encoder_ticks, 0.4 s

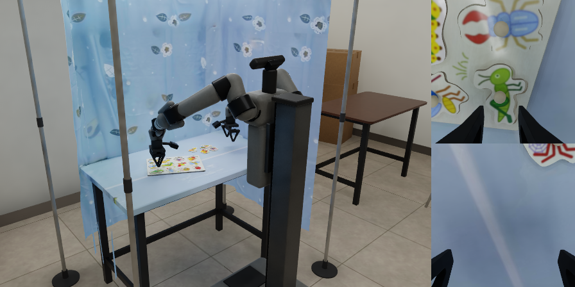R joints -40 42 -42 -89 -25 46 -78, 514 -269 81, 0 0 -100, 94 -33 0, 88. L joints -52 40 -60 -73 -21 3 -69, 509 237 51, -1 0 -100, -94 33 1, 28. Camera -1060 1173 820, 72 -61 -34, -65 -76 0
1589,2529,1566,1033,1768,2568,1161,88,1459,2506,1363,1212,1807,2086,1265,28

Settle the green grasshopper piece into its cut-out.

1589,2529,1566,1033,1768,2568,1161,90,1461,2502,1363,1212,1801,2085,1272,28
